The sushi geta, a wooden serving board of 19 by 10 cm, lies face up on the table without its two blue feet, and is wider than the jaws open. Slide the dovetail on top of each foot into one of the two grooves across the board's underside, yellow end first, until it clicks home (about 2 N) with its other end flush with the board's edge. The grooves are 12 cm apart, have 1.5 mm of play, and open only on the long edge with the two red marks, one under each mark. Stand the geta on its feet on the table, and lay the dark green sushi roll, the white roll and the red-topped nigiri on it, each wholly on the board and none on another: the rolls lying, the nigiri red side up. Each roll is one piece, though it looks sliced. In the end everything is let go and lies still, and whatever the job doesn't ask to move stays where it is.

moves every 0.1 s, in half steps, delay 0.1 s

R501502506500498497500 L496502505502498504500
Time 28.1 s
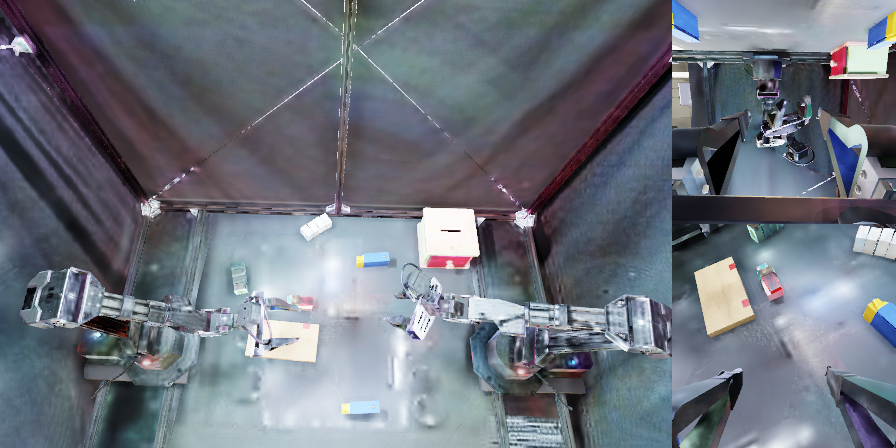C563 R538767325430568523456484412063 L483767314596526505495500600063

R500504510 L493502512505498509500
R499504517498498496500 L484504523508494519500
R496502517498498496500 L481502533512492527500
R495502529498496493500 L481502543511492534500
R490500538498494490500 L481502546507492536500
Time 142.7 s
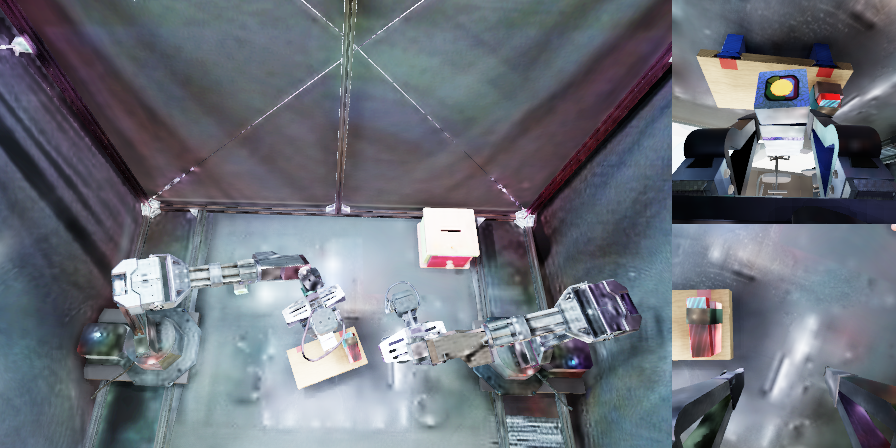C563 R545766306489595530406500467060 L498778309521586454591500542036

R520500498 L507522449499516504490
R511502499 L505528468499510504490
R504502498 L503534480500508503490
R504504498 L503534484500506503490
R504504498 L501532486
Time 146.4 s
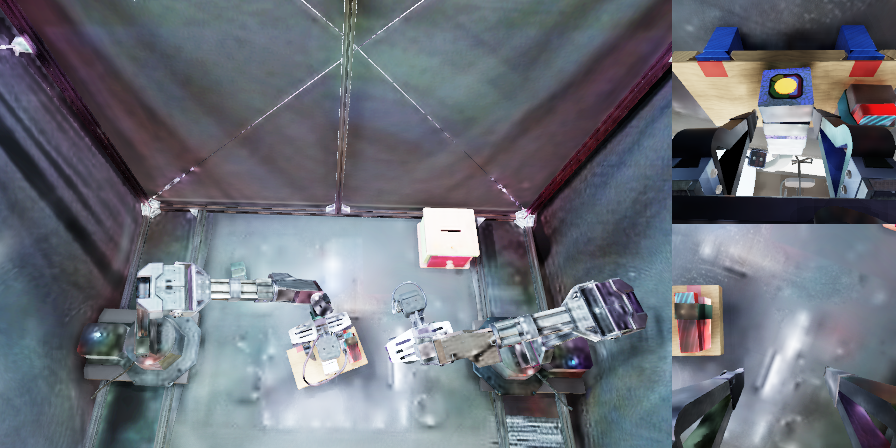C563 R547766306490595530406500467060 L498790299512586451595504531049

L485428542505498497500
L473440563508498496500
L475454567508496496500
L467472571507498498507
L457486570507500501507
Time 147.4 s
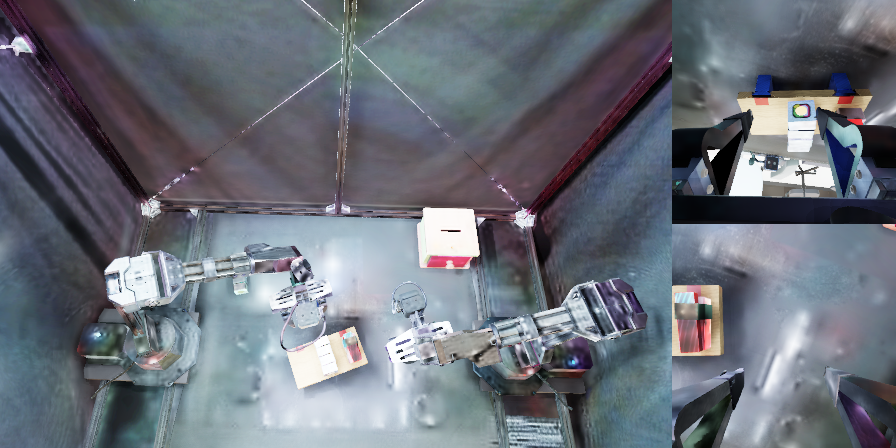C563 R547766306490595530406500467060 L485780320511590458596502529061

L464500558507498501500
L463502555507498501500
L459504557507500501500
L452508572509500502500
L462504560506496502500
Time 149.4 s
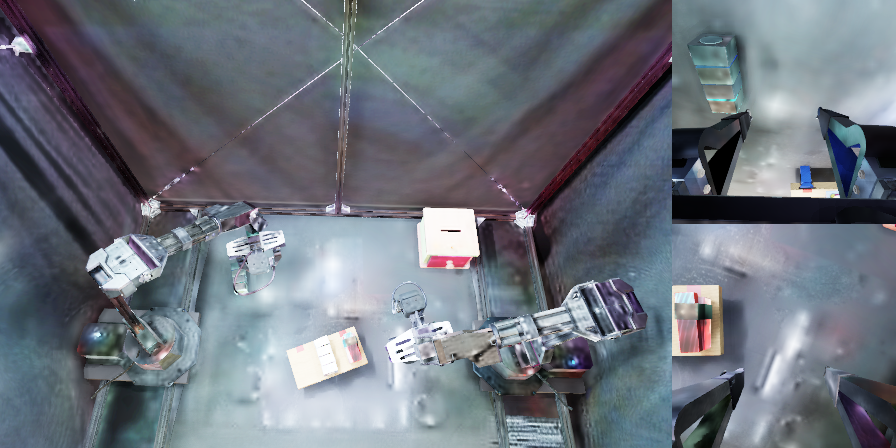C563 R547766306490595530406500467060 L454790360507596472597501526061

L478504515
L478504515
L479502517504498501500
L480502515
L484500513
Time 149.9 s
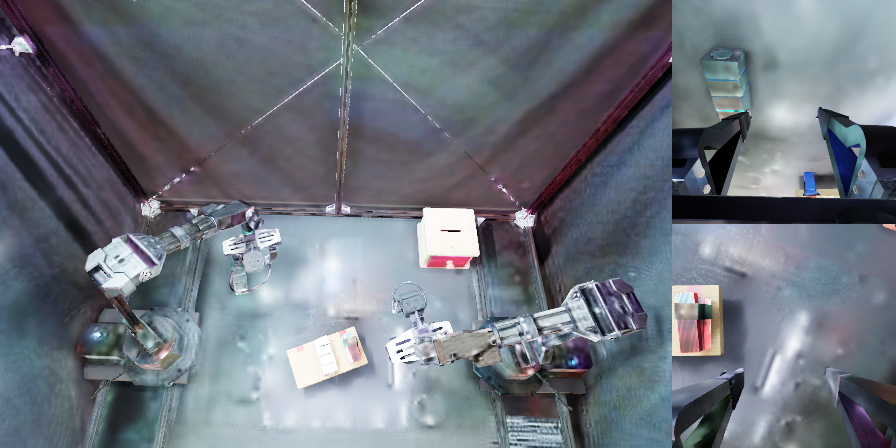C563 R547766306490595530406500467060 L451791362506596474597500526061

L488500508
L489498507
L491498505
L491498505
L492498507
L493498505
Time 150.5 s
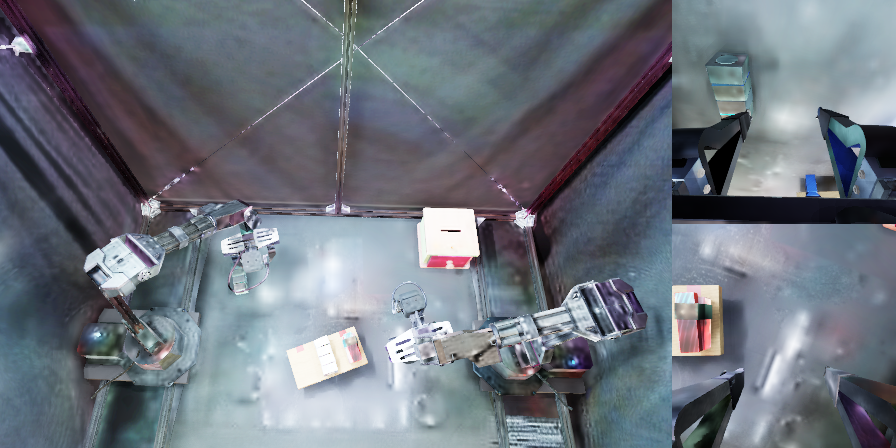C563 R547766306490595530406500467060 L450791363506596474597500526061

L497498503
hold
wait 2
L493504497503500503500
L483506492507502503500
L467514481518504507500
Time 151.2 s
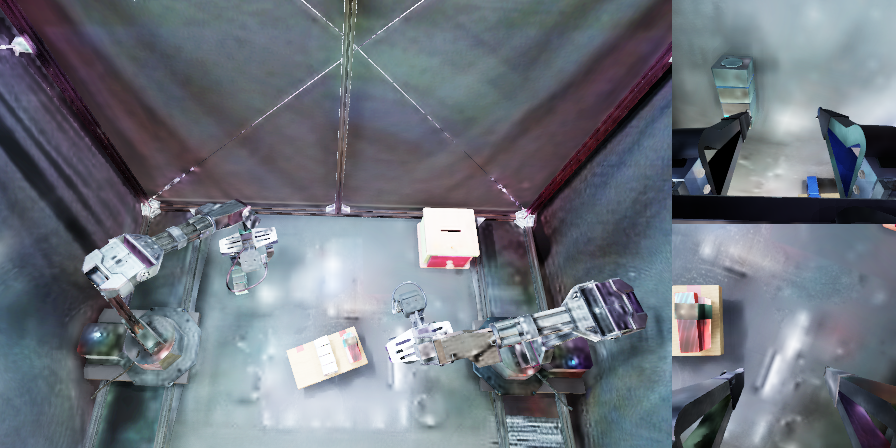C563 R547766306490595530406500467060 L448791363505597476597501526061

L453522475525506507500
L451530468529508508500
L451532468529508508500
L465540477521506506500
L477544484513506506500
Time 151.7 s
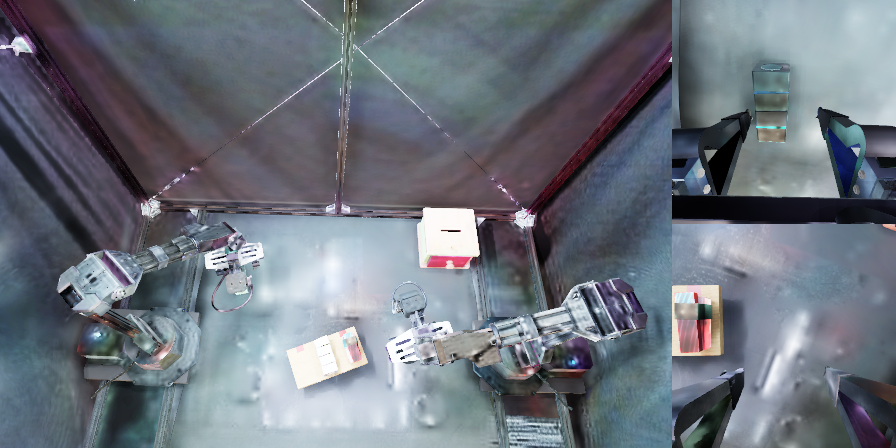C563 R547766306490595530406500467060 L437796357500600496598501522061

L489548491505502504500
L498548493
L501542493
L499532494
L499522494499502502494
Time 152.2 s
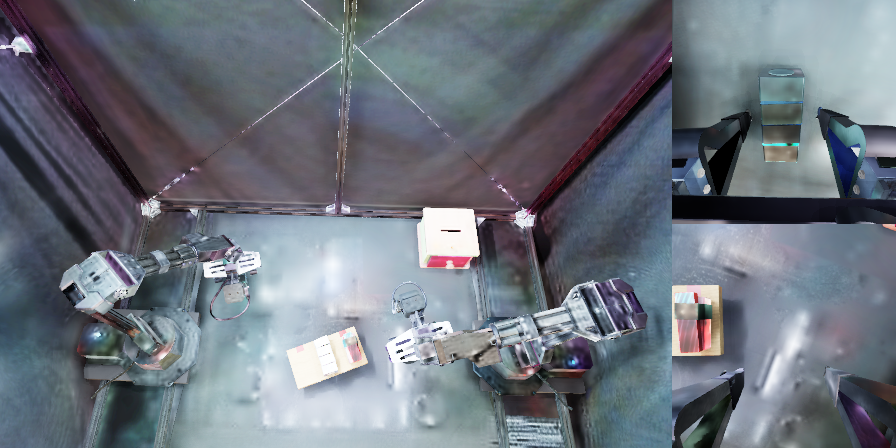C563 R547766306490595530406500467060 L436804357500600499598500522061

L501516493499502502494
L501512493497500503488
L501510493497500503491
L501510493497502503481
L502510494497502503485
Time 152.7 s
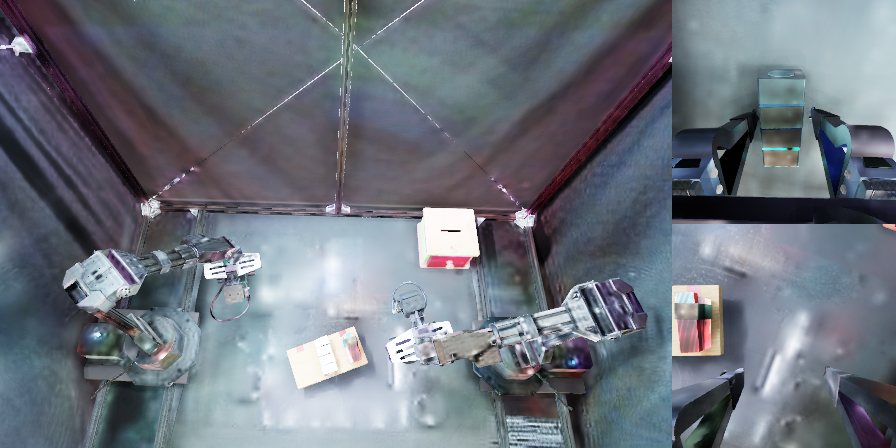C563 R547766306490595530406500467060 L436805357500600499598500521041

L501508496499500502484
L503504497499500502489
L500494497499500502490
L500486497499500502490
L510462485
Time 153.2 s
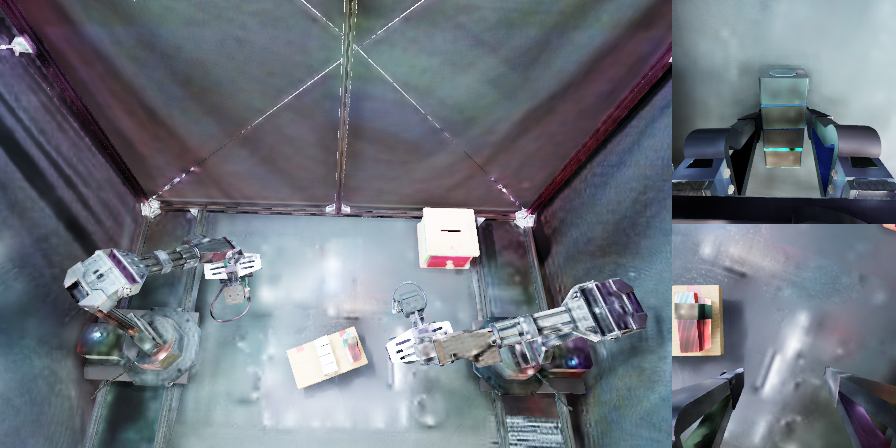C563 R547766306490595530406500467060 L435805356498600498598502521036

L522440479
L545424459503498497490
L560422441503496497490
L563436435
L560448438503498497490
